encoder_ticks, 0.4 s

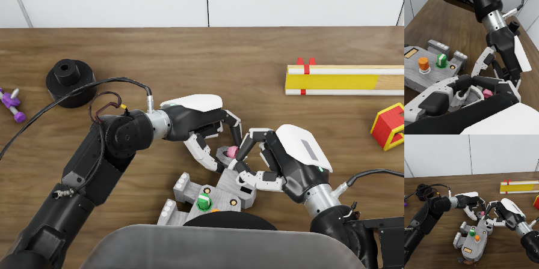R joints -48 -36 92 -23 37 26 -65, 414 -17 93, 17 87 -45, 96 -5 26, 0, tips -5 134 175, -4 152 172, -14 122 115, -33 124 111, -52 127 109. L joints -30 12 -26 23 21 0 -41, 467 -2 24, -45 -56 -70, 81 -58 -6, 44, tips 9 109 183, 8 173 178, 17 123 114, 36 124 110, 55 127 108. Camera -5 -6 864, 52 5 -85, 0 -100 -6
1500,1642,3093,1785,2470,2344,1309,0,-5,134,175,-4,152,172,-14,122,115,-33,124,111,-52,127,109,1705,2186,1750,2310,2288,2052,1580,44,9,109,183,8,173,178,17,123,114,36,124,110,55,127,108

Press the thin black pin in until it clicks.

1500,1642,3096,1786,2470,2346,1306,0,-5,134,175,-4,151,172,-14,122,115,-33,124,111,-52,127,109,1724,2193,1757,2303,2285,1996,1604,28,9,109,183,8,173,178,17,123,114,36,124,110,55,127,108
